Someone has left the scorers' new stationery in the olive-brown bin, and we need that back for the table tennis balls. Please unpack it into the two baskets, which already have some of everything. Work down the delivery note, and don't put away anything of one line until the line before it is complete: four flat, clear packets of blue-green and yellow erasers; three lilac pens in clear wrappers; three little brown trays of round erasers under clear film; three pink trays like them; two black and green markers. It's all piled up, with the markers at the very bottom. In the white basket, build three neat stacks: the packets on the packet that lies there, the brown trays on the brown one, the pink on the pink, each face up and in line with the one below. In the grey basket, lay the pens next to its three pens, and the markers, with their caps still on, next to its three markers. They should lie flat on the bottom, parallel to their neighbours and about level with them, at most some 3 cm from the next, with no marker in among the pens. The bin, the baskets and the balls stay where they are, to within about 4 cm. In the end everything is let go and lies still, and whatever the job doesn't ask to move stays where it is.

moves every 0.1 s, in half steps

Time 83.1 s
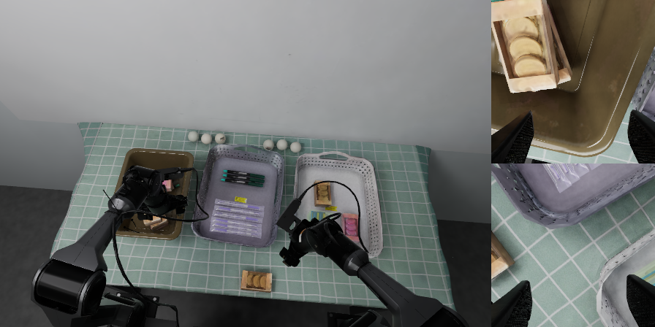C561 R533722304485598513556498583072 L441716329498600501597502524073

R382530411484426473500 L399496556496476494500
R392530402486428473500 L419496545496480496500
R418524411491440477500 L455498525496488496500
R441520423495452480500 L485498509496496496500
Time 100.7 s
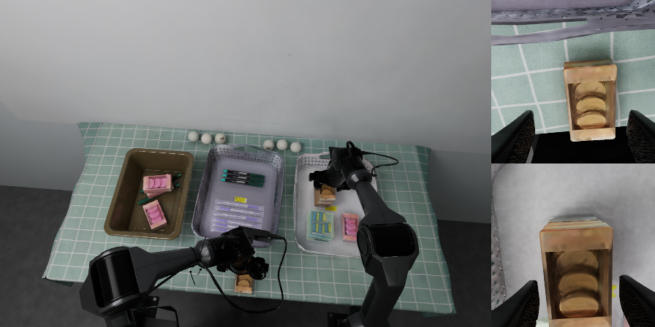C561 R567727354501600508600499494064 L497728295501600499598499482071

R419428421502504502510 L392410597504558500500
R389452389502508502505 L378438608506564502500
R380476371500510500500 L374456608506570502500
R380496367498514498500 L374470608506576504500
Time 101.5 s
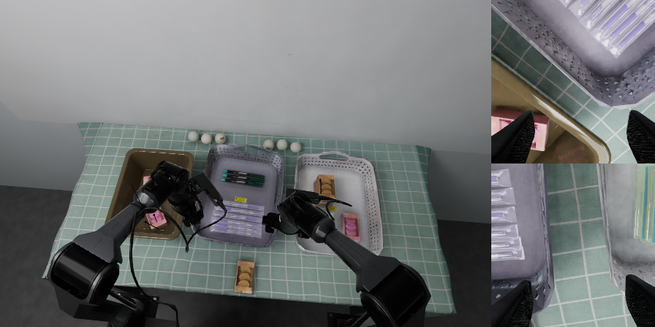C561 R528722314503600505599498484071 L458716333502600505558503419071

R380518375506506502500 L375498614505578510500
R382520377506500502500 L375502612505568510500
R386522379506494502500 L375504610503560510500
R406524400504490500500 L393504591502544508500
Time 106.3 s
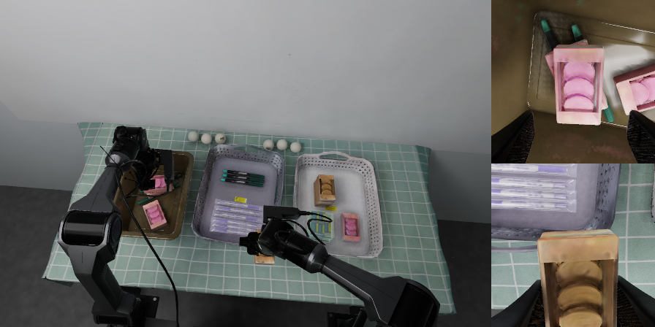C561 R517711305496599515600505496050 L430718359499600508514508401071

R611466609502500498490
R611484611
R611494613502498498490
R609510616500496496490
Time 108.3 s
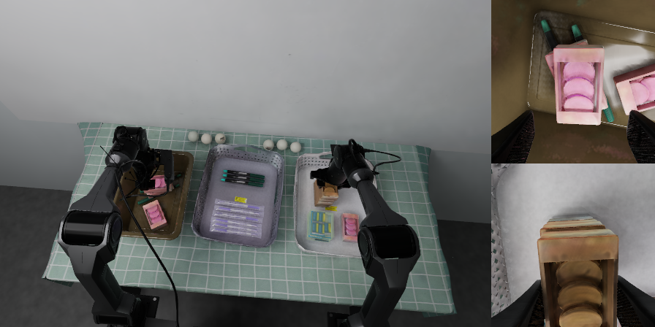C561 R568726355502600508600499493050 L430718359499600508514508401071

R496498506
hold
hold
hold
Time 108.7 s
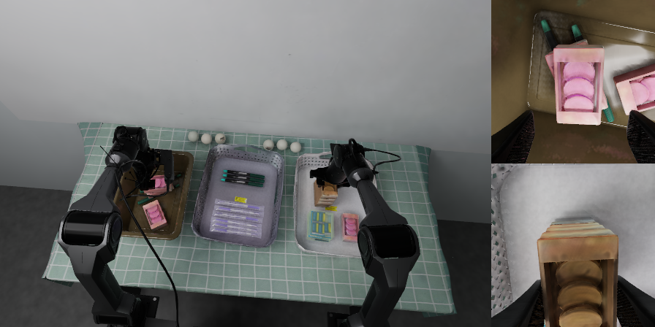C561 R567725356501600509600499494050 L430718359499600508514508401071

hold
R500500498500500500514 L502528506492500500500
R500500498500500500513 L507554510484500499500
R503478482502500500508 L507572510484500499500
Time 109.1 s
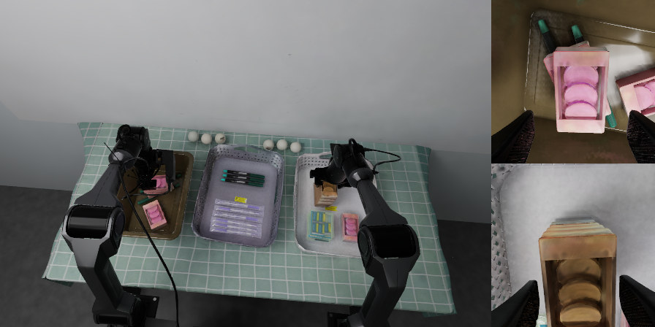C561 R567725356501600509600499494061 L430723360499600503514503401071

R504454466 L506574506488500501500
R509440419522496501500 L506560504
R515436379540494502500 L506548506
R517446359562494500500 L506530504
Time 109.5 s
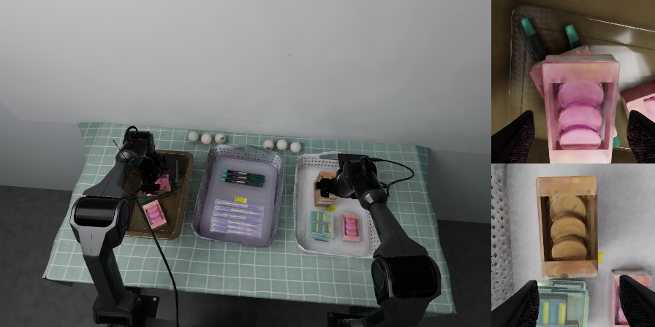C561 R569716342501598522600500496061 L430732360498600499515499401071

R519454359574494499500 L506516502
R518460363576494497500 L506508500
R520464365574494495500 L506506500
R517470385558498496500 L506506500
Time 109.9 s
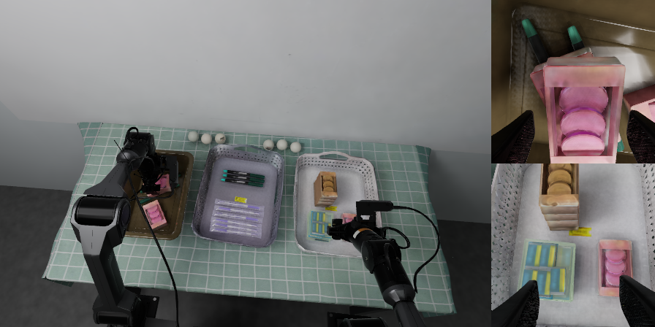C561 R572710318500580559600501499061 L430733360498600499514499401071

R514478403542500495500 L506506500
R507488445522500497500 L504504500
R504498474510500499500
R503504490
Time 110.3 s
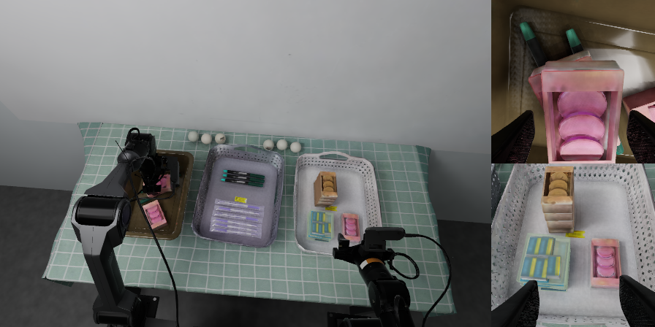C561 R573706309500570571600500500061 L430734360498600499514500401071

R504506494
R500506494
R500506494
R500506496
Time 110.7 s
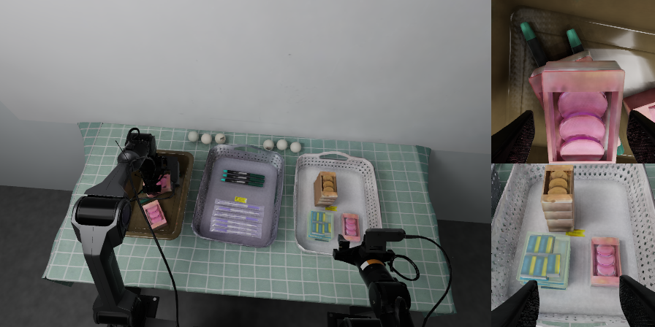C561 R573707309500570571600500499061 L430734360498600499514500401071

R500504498
hold
hold
hold
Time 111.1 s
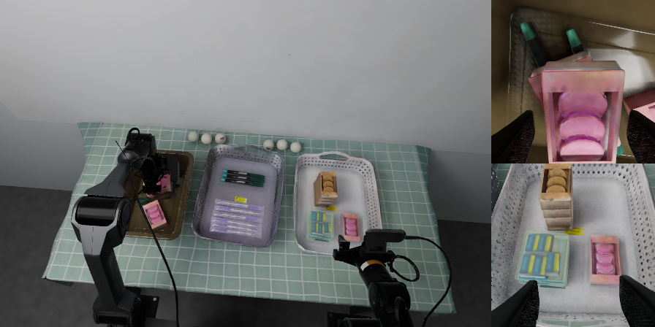C561 R573707308501570571600501499061 L430734360498600499514500401071

hold
hold
L500500500500500500467
L500500500500500500467
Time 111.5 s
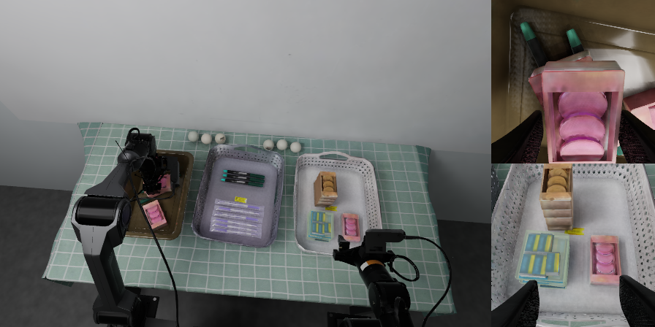C561 R573707308500570571600500499061 L430734360498600499514500401054

L500500500500500500481
L502500500500500500489
L500500500500500500489
L500500500500500500489
L502470498504498500490
L504442496508496500490
L525404476514496497490
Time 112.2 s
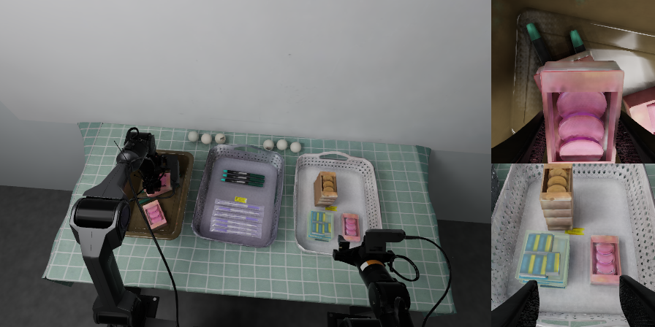C561 R573707308500570571600500499061 L431730361498600502516503401050

L545376455518496497490
L579388423516498495490
L602408404512502493490
L615442389505504492490
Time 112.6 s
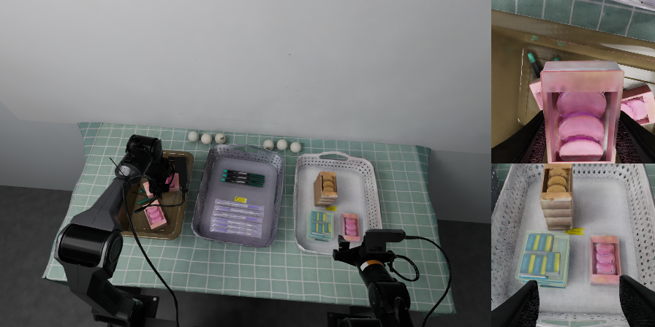C561 R573707308500570571600500499061 L444713350500599513515512402050

L621460384502506492490
L623478382498508492490
L625486382494510492490
L623496382492510495490
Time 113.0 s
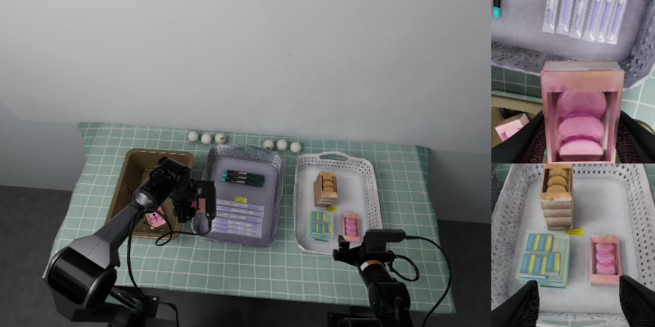C561 R573707308500570571600500499061 L466710331504599512508512401050

L623504380490512495490
L621512380488512497490
L619520382488512499490
L619532386490510503490
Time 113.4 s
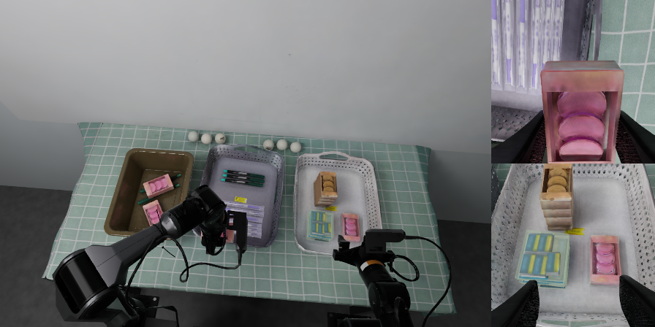C561 R573707308500570571600500499061 L486713311505600506499506400050

L622542392490510503490
L618558401492508502490
L617570409494508502490
L594582428
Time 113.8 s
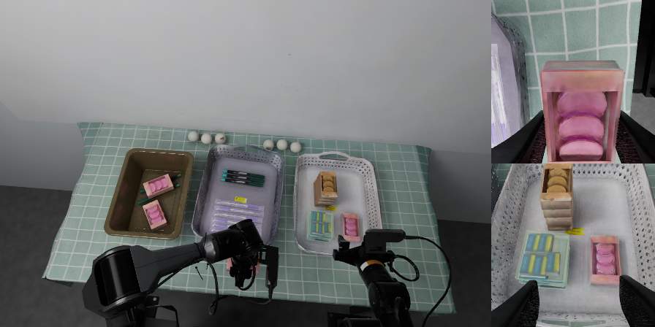C561 R573707308500570571600500499061 L503725294499600501492501400050

L575588447498498500490
L550578471
L533568488498494498490
L520550497
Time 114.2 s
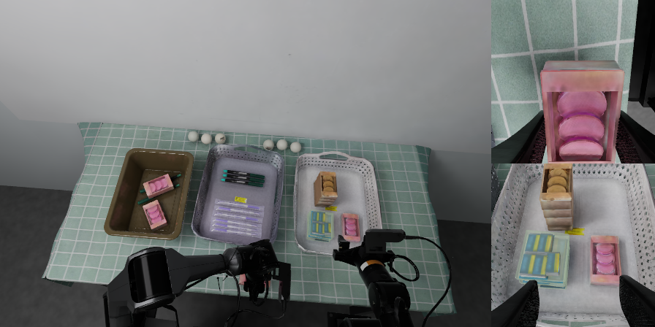C561 R573707308500570571600500499061 L511738289498600501493501400050

L510542497498498500490
L506524498
L506510498
L504500498
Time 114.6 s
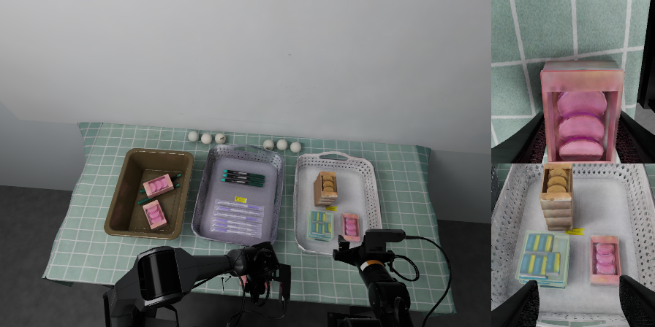C561 R573707308500570571600500499061 L511743289497600500493500400050

L504498498
L504498498
L504498498
L504498500
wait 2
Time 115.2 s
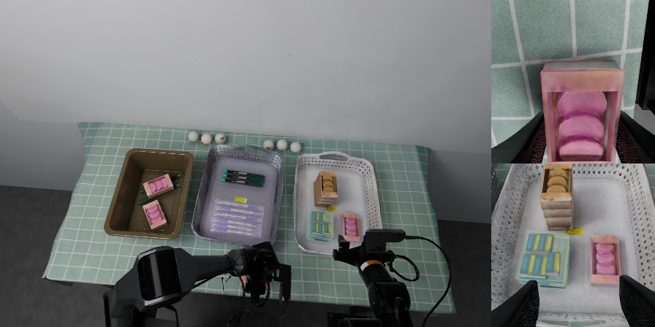C561 R573707308500570571600500499061 L511743288498600500493500400050

hold
L502498500500500498514
L502498502500500498513
L500498502500500500509
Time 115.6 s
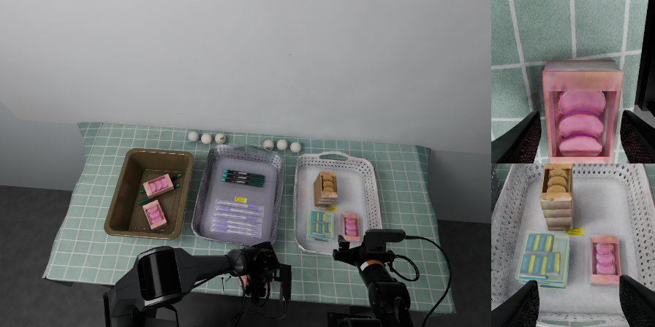C561 R573707308500570571600500499061 L512743288498600500493500400061

hold
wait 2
L498468502
L498440502502500498500
L481396515502500496510
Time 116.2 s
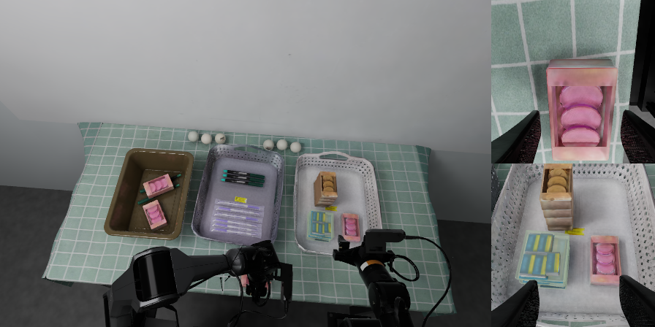C561 R573707308500570571600500499061 L512737289500600500493500400064

L462368528502502498510
R475506491494486496510 L425378559502494500505
R451516483490470495510 L399398580504488500500
R418524471479446489505 L376434600504480502500
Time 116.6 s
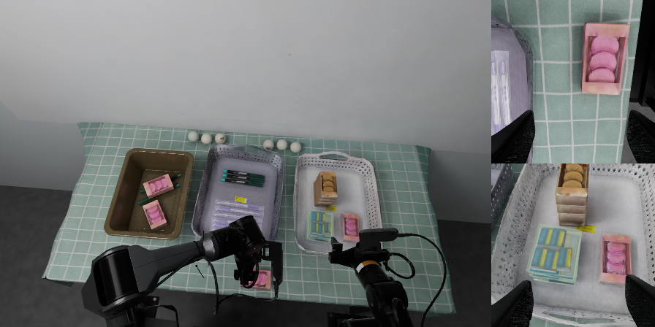C561 R568708307494572569599499510070 L502717298504600502499502400071

R397530462473430484500 L364462605504478504500
R385536457464418476500 L358486607502476506500
R381540455460414470500 L358496607502476506500
R383542455458414465500 L358506607500474506500
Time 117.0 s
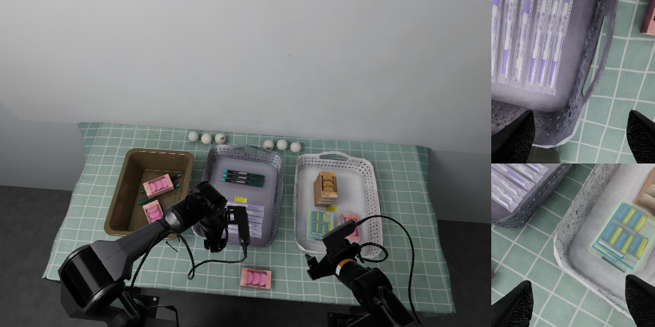C561 R549714300476585547584493554071 L481714317504600504515503401071

R387542455459414460500 L360510607500474506500
R389542455463416456500 L362516607500474506500
R387544455465416456500 L364522607500476506500
R385544453469420456500 L367528610500478506500
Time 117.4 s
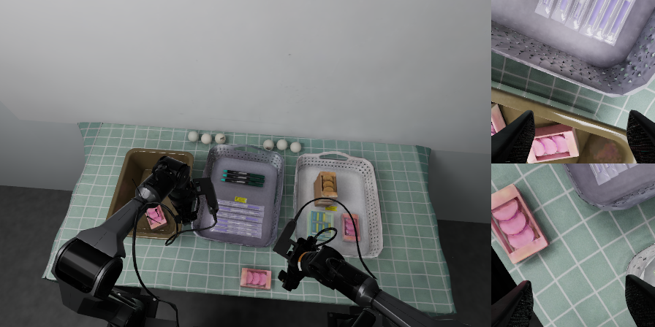C561 R530721293482597517547493588071 L458716335502600503531503405071

R385546453471424456500 L367528612502478506500
R401538458478440465500 L371530612502480504500
R420532465484452473500 L374530608502480504500
R457520479489472483500 L395528589500484504500
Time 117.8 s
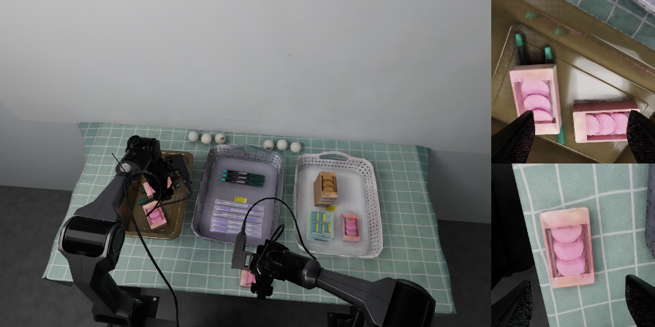C561 R514726287496600503514498599071 L438721353501600504544503410071

R483510487493486490500 L414524571500488504500
R502504494496496494500 L448516539500494504500
R506504496496498494500 L473510518
R506504494496500494500 L486504505
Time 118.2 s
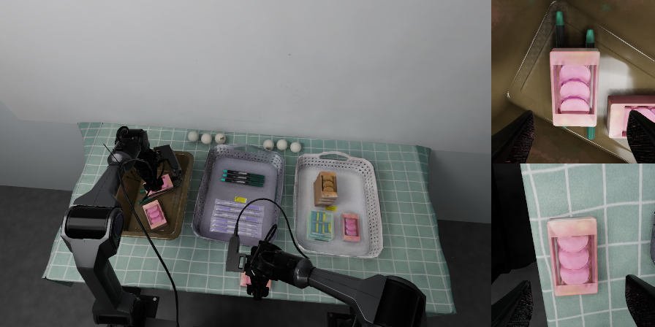C561 R512727287497600502511498599071 L430723359500600505548504412071

R504502496496500494500 L492504504
R502502496 L492504502
L494504502
L494502500
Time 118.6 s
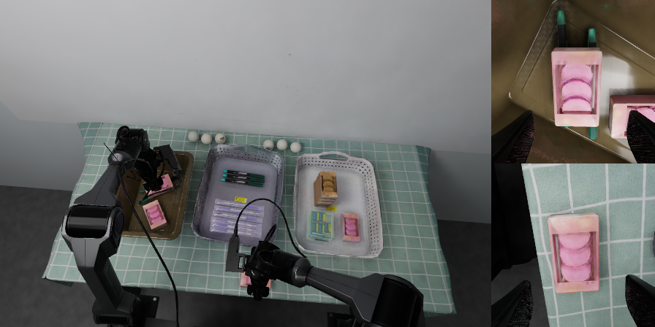C561 R513727286499600501510499599071 L430723360499600505547504412071

hold
hold
hold
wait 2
R496528500 L502528504494500500500
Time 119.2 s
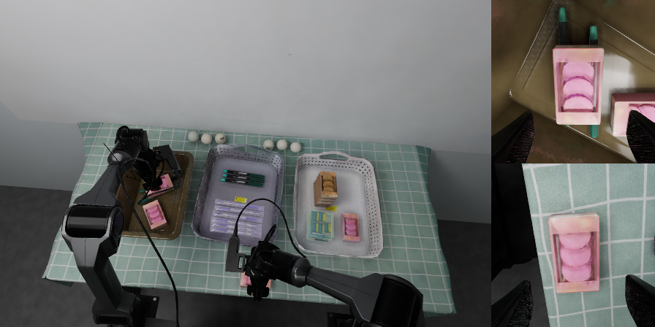C561 R513728286500600501510499599071 L429724360499600504547504412071

R494556500 L507554510490498501500
R494574500 L507572510490498501500
R494578502 L506574508494500500500
R494564502 L506560508
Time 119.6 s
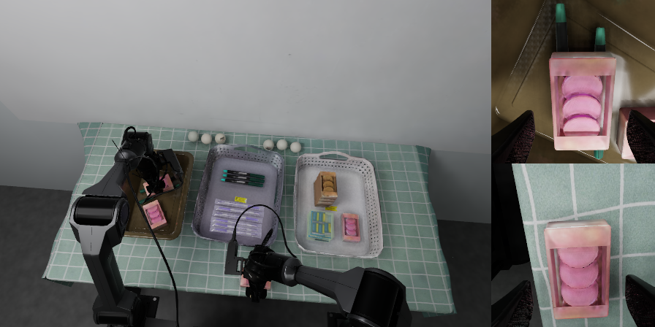C561 R512738286501600500510500600071 L429734361499600500548500412071

R496552502 L506552502
R498530502 L506532498
R500516502 L506518496
R502506500 L506508494
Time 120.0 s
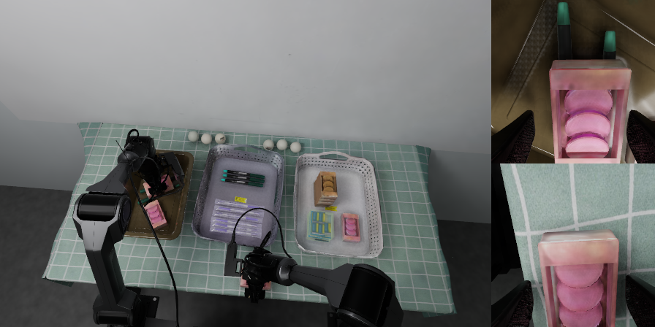C561 R511743286500600500510500600071 L429739362499600500548501412071

R504504500 L506506494
R504504500 L506506494
R504504500 L506504494
L506504494
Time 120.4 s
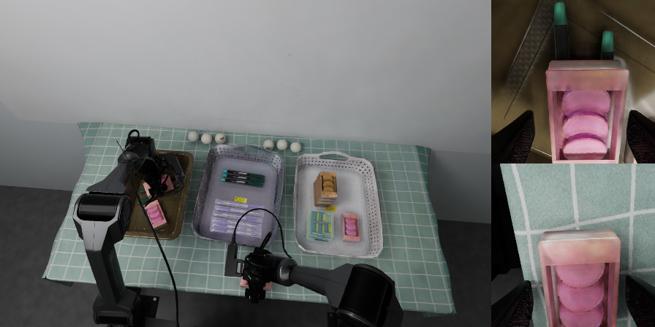C561 R512743286500600500510500600071 L429739361499600499547500412071

L506502496
hold
hold
hold
hold
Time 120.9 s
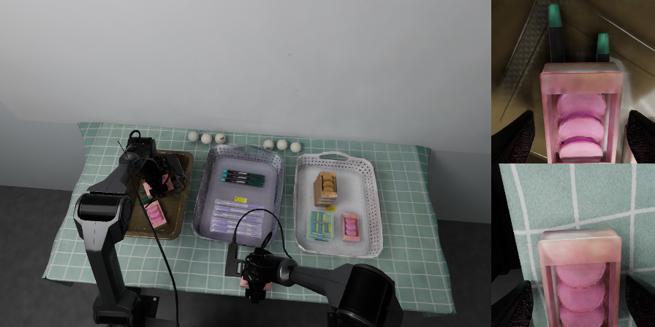C561 R512744286500600500510500599071 L430740361499600499547500412071

R500500502502500502467 L500500500500498500467
R500500502502500502467 L500500500500498500467
R500498502500500500481 L500500500500500500481
R500498502500498500488 L500500500500500500489
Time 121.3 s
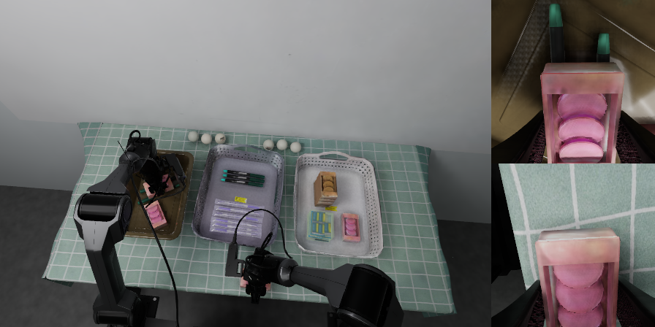C561 R512744286500600500511500599050 L430740361499600499548500412050

R500498502500498500488 L500500500500500500489
R498498500500498500488 L500500500500500500489
R500470502500500500490 L500468500502496500490
R502440502 L500438498506492500490
R525400512502514502490 L515394485510478497490
R546376523500526502490 L530364470512468495490
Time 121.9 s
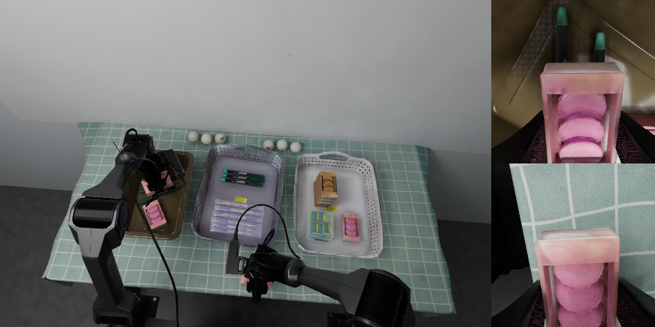C561 R513734287498600501513499599050 L431730360499600503554503416050

R581382541500546502490 L562372438510462493490
R605400552500560502490 L591394412507458492490
R622428557498572500490 L613430389501458490490
R628448558498578500490 L623454376497456488490
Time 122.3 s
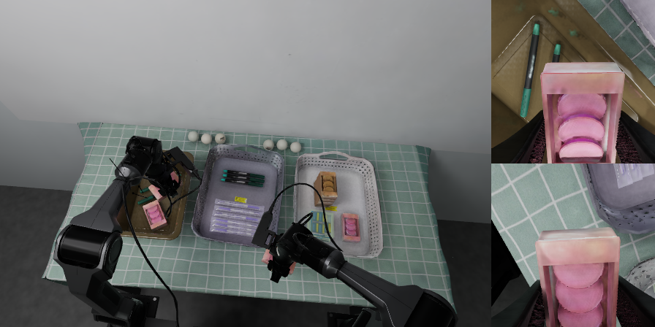C561 R530718297498600504545497589050 L445713347500600509570507429050

R630466558498582500490 L623470374493454486490
R632478558498586502490 L622478372493454486490
R630490556496588502490 L622486372491456489490
R630496556496586502490 L623490374489456491490
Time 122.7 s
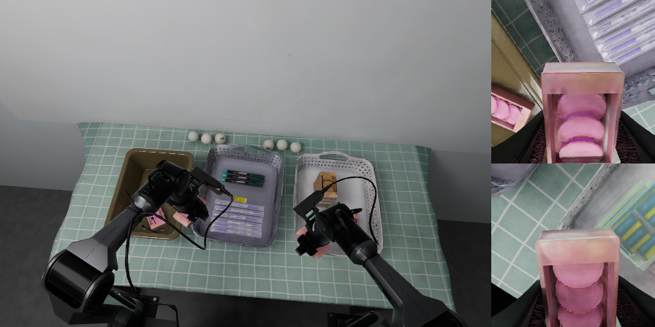C561 R551714308500600505582497558050 L466710327503600507585501447050

R628506558496584502490 L623496376490458493490
R628514564496582502490 L623502376488460495490
R626534566496578504490 L621514376488464497490
R626548568496574504490 L619526376488466499490
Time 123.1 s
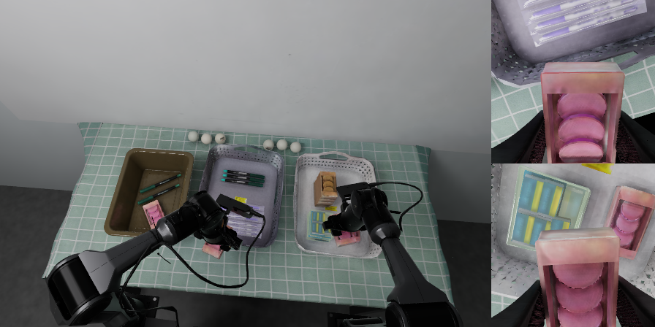C561 R573717318502600502599498515050 L485712306503600503593499464050

R602564562500558504490 L610560391490466501490
R581574553500546502490 L605584407494464500490
R548574537500528502490 L577604441496462500490
R528570526502516502490 L546616465496462500490
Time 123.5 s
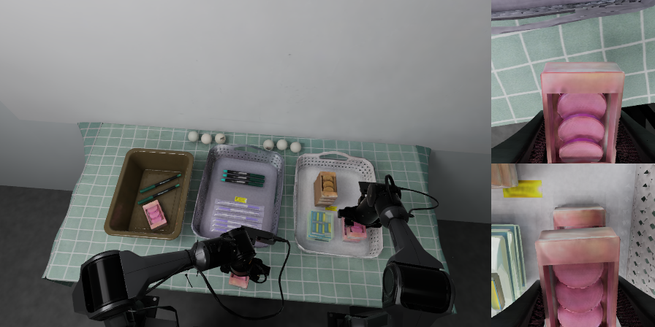C561 R585729325502600500600498492050 L500726291500600500598499482050

R511556515502508502490 L521604489498470502490
R504550508 L512586497498480500490
R502532502 L510564499500490500490
R500518502 L508550502
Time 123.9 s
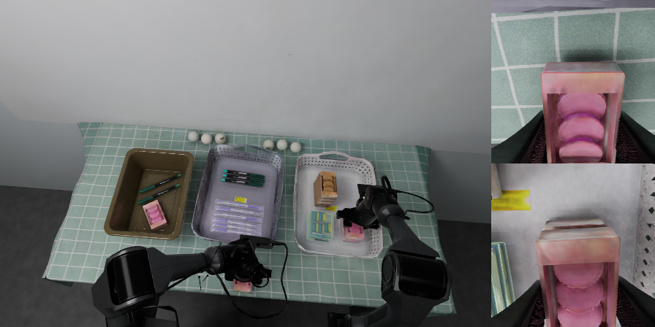C561 R586735326502600501600498491050 L501740290499600499600501492050

R500510500 L506528500
R500508500 L504514500
R500508500 L504504500
R498506500
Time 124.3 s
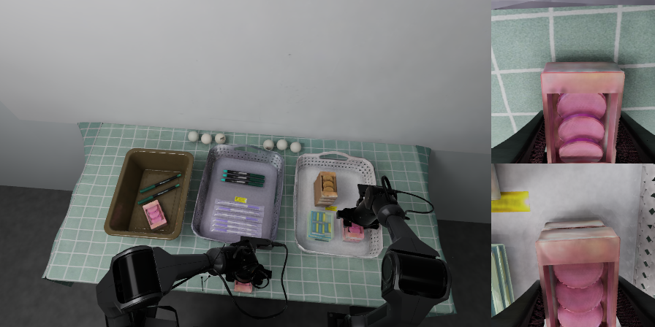C561 R586736326502600501600499490050 L502742290499600500600501493050

R498506500
R500502500
hold
hold
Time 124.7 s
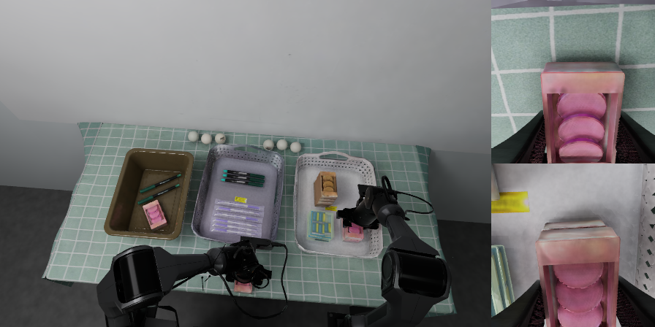C561 R586736326501600501599499489050 L501743290499600499600501493050

hold
hold
R500500500500500500514 L502500500500500500514
R500500500500500500513 L502500500500500500513
R500500500500500500508 L502498500500500500509
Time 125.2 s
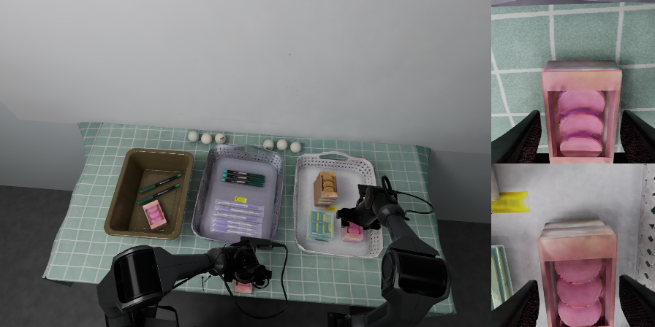C561 R586736326501600501599499489061 L501743290499600499600501493061

hold
hold
hold
R494468496 L492470504
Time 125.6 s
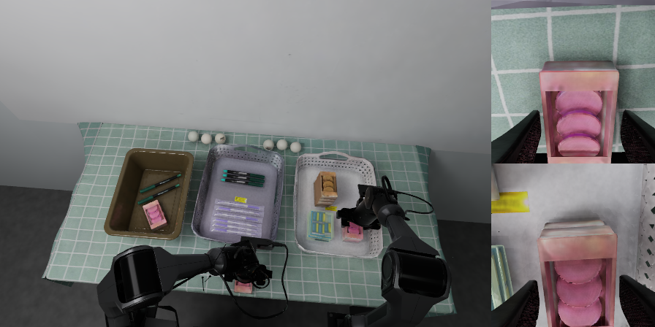C561 R586736326501600501599499489061 L502742290500600500600500493061

R490436495 L485440509
R451412479500500500510 L444410532500492500510
R413400461500500500510 L405394556500486500510
R372424442500498500505 L370408576498478502505
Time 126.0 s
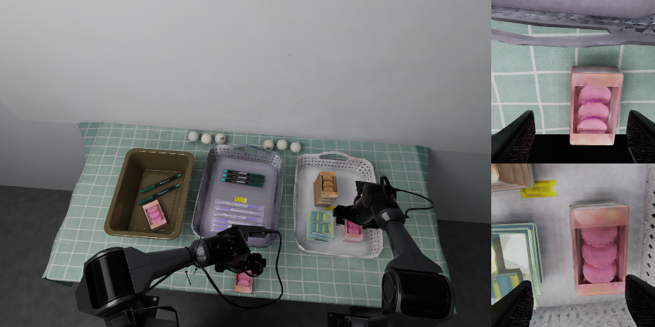C561 R578724323500600501599500488070 L495728296502600501600498499071

R351450429 L351428579498476506500
R343478420 L341446580496472506500
R343494416 L339456580496470506500
R345502415498500498500 L339466582496466504500
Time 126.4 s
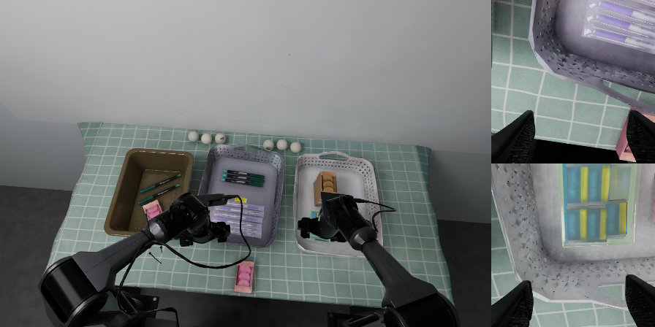C561 R550720311500600501599501489070 L470718312501600501598499518071

R345508417 L339472580496464504500
R345514419500502498500 L341482580496462502500
R345520421 L343488582498462500500
R343522427 L355510581498466500500
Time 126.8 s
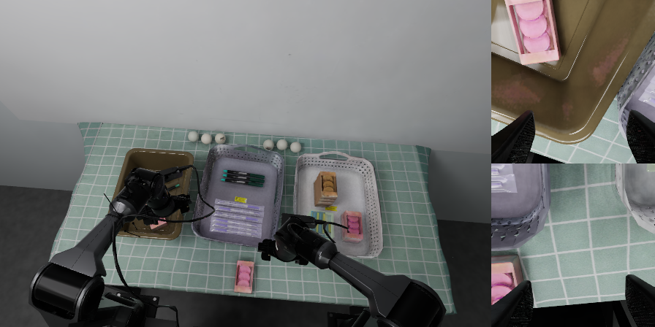C561 R524723296501600499599499489070 L444715327500600501592500540071

R344522433 L364534574496468500500
R368518446504498502500 L409560550496482500500
R393516456 L446574533500494500500
R438508476 L479554517
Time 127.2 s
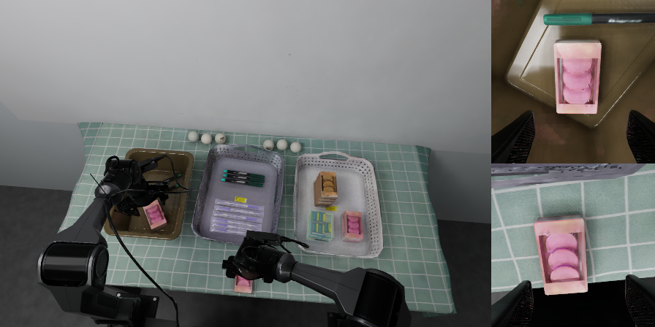C561 R504727287501600499599499489070 L430724335500600498587501550071

R471502490 L490530505
R490498499 L494512498
R494498502 L496506496
R496496502 L496506494
